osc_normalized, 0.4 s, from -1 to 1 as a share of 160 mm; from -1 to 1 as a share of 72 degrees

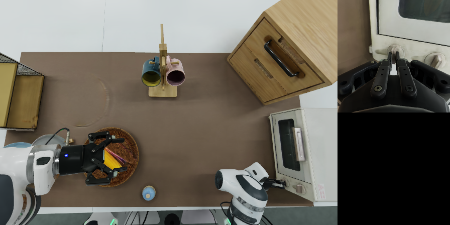R 263 -515 68, -14 -95 -27, 8 -28 96, 10. L 431 145 303, 5 -90 -42, -89 -23 38, 87. Camera 486 14 758, 16 -1 -99, -1 -100 1

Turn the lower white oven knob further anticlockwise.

[0.000, 0.000, 0.000, -0.004, -0.002, -0.001, 0.32, 0.000, 0.000, 0.000, 0.000, 0.000, 0.000, -0.99]
